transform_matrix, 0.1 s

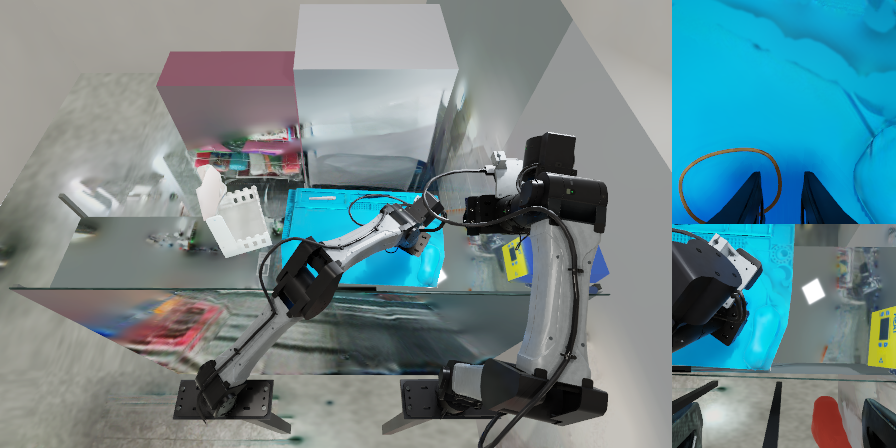R 275 -289 306, 46 2 -89, 3 -100 -1, 80. L 391 -200 16, 36 -25 -90, -57 -82 0, 21. Camera -104 0 886, 54 0 -84, 0 -100 0
right matrix: 0.885 0.032 0.464 0.275 0.025 -0.999 0.022 -0.289 0.464 -0.008 -0.886 0.306; gripper: 0.080
left matrix: 0.741 -0.569 0.356 0.391 -0.512 -0.822 -0.249 -0.200 0.434 0.002 -0.901 0.016; gripper: 0.021

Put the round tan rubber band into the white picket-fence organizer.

right matrix: 0.885 0.033 0.464 0.275 0.026 -0.999 0.022 -0.289 0.465 -0.007 -0.885 0.306
left matrix: 0.746 -0.565 0.353 0.394 -0.509 -0.825 -0.244 -0.197 0.429 0.002 -0.903 0.013; gripper: 0.020
